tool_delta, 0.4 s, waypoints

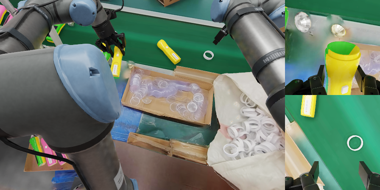R 361 574 563, -11 99 10, 70 0 71, 64. L -111 624 511, 33 92 -20, 94 -34 -2, 50. Camera 768, 1 90 43, 100 -1 0

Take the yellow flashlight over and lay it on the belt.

R543429490501516498501 L534576499492516457460
